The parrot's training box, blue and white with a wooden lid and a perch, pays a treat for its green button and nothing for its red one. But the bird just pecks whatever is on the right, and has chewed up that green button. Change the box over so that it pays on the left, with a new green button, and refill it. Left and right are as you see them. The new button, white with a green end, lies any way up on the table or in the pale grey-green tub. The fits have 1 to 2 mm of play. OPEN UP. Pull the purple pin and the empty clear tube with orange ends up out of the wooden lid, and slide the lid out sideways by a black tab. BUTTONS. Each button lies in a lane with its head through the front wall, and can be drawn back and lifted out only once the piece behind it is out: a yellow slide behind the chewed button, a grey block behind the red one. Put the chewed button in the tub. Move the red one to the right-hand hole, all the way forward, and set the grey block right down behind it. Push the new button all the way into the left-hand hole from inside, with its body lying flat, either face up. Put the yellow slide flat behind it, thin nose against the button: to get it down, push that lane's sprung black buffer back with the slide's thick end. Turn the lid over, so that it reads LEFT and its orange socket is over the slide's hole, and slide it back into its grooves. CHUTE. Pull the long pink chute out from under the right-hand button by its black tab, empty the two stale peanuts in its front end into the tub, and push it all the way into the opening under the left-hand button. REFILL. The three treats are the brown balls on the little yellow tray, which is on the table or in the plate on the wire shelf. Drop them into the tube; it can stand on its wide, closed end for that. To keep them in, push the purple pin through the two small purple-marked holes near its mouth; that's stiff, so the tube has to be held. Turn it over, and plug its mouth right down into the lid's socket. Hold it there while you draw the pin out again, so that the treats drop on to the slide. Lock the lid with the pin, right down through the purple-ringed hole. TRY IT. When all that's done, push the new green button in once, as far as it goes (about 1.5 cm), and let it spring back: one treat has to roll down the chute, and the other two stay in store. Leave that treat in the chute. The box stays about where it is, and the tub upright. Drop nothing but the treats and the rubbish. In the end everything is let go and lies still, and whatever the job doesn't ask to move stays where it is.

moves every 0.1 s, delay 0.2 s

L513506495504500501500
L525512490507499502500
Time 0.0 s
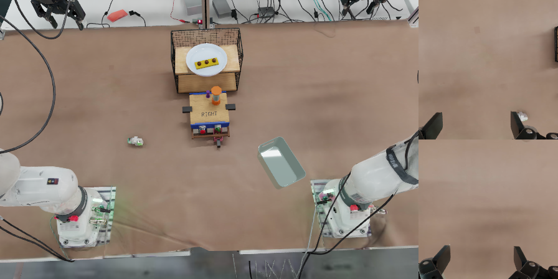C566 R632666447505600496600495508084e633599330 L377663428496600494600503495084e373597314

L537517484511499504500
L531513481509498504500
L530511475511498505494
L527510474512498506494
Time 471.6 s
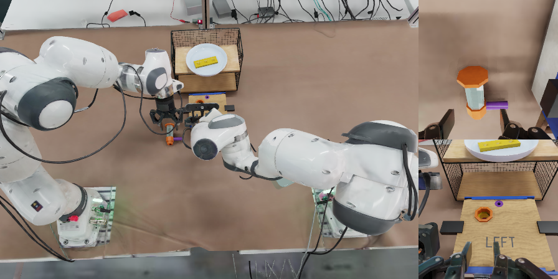C566 R491731379497571570600500504031e578620284 L455751373502590457600500506059e403610329

hold
R501499498
R502498498
R502498498
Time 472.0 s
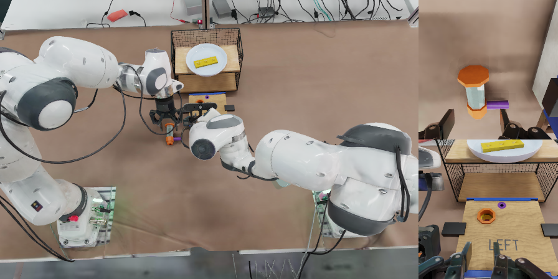C566 R490732380497570571600499505031e577621283 L455751372502590456600500506059e403610329

R502498498
R502498498
R502498498
R502498498
R502498498
R502499498 L500500501501499501500
R502499498 L501500501502498501500
R502500499 L501502501
R503500499 L501504500
R503501499 L500510499
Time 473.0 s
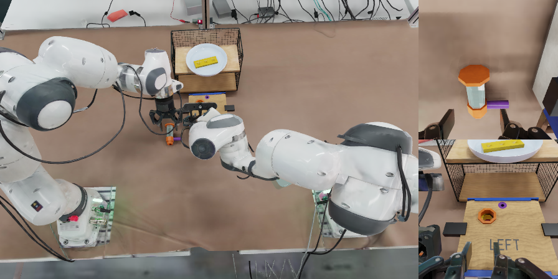C566 R489731380497571571600500505031e577621283 L455751372502590457600501507059e403609329

R503501499 L501515499
R503501499 L502514499
R502501499 L503516500
L505518500
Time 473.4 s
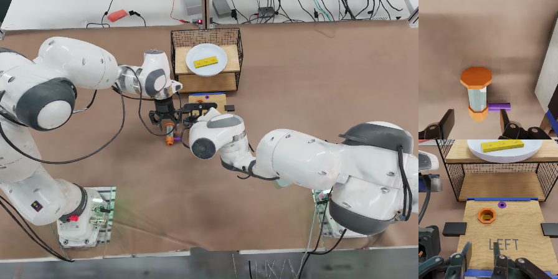C566 R490731380497571570600500505031e577621284 L454752372503591458600501508059e403609329

L506520501
L506519501
L507520501
L507520501
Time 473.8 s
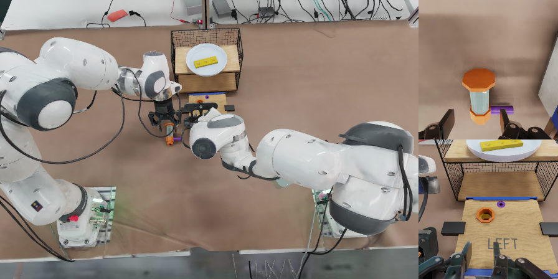C566 R490731380497571570600500505031e577621284 L453754372502591458600501509059e403610329

L507520501
L507520501
L508518501
L508516501
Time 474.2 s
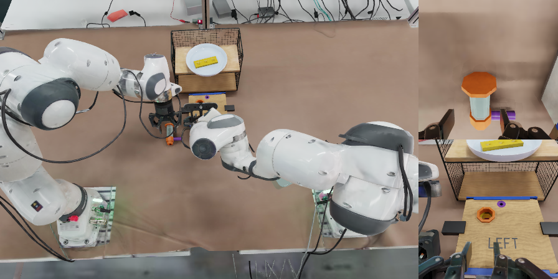C566 R490731380497571570600500505031e577621283 L453756372502591458600502509059e404611330

L508513502
L508512502
L508511502
L508511502
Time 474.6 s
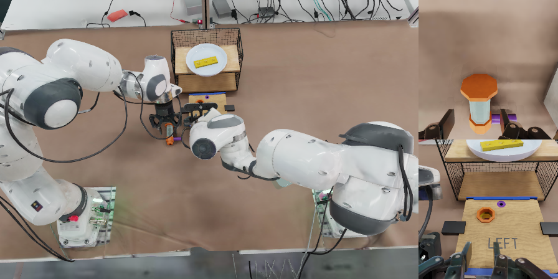C566 R490731380497571570600500505031e577621283 L453758372502591458600502510059e405611331

L507510502499502499460
L506508503499502499460
L505505504499502500460
L503502504500501500460
L501499502500500500473
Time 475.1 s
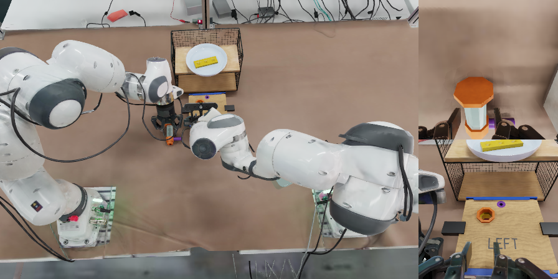C566 R490731380497571570600500505031e577621284 L454760372502591458600502508035e406613332

L499499500500500500473
L498499500500500500473
hold
hold
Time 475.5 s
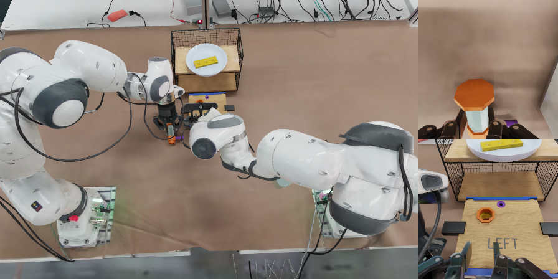C566 R490731380497571570600500505031e577621283 L455760373502591458600501508027e407613332

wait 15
L499477499500501499490
L500455499500502498490
L501445499503508493490
L503441499506513488490
L501444497509517485490
L498450494509518484490
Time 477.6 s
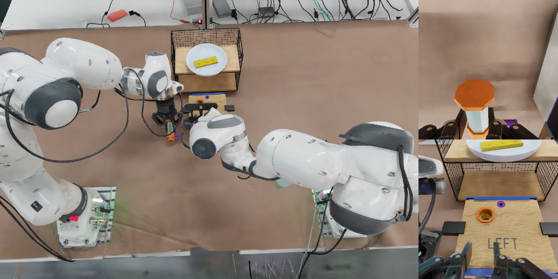C566 R490731380497571570600500505031e577621283 L456753374505591459600497504027e404610330

L497454494510518483490
L499457496511518482490
L502458496512517481490
L504458496512517481490
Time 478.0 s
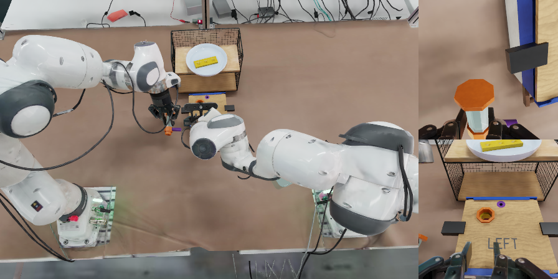C566 R490731380497571570600500505031e577621283 L456739375512593465597481484027e396603321

L505457496513517481490
L506457497513517482490
L507457499514516482490
L509457501515516482490
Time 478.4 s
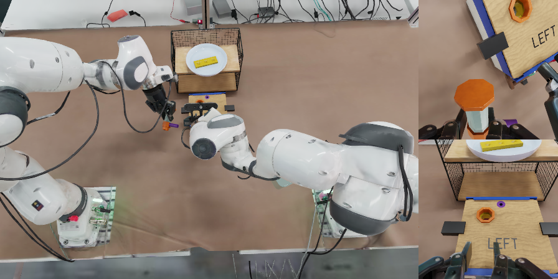C566 R490731380497571570600500505031e577621283 L457728375524593472587467464027e388598313

L512459504515515481490
L514460506515515482490
L517464509516515482490
L520467512517515482490
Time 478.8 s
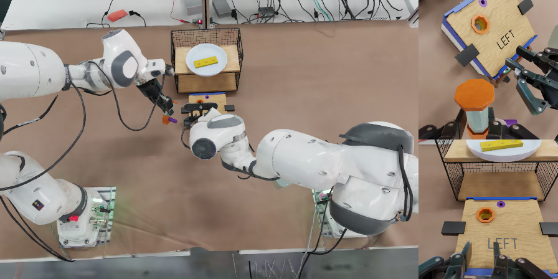C566 R490731380497571570600500505031e577621283 L459717377537591479572458444027e382596306

L524472515517514482490
L526476517517513483490
L528482519517513483490
L531485521518513483490
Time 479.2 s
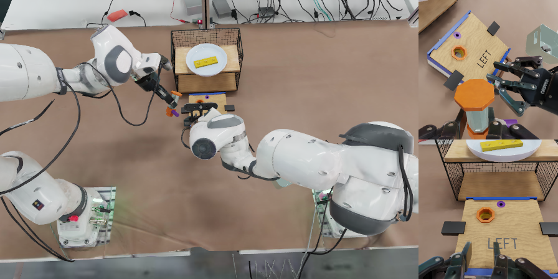C566 R490731380497571570600500505031e577621283 L465709382551585486553457427027e379595303

L535490523518512483490
L537495525519512484490
L539500528519512484490
L541503530519511485490
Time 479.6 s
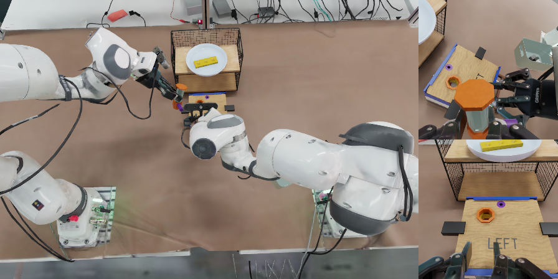C566 R490731380497571570600500505031e577621283 L471705387564576494535464414027e380595303

L541506532519511485490
L541508532519510485490
L538515529520509485490
L535520525520509485490
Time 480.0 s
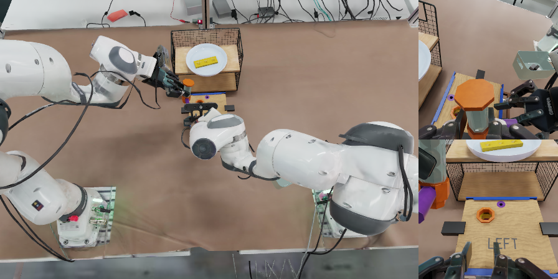C566 R490731380497571570600500505031e577621283 L479706393576565500519478404027e384597309

L528525518517508487490
L523525514512507490490
L518522512509505492490
L515513511506503494490
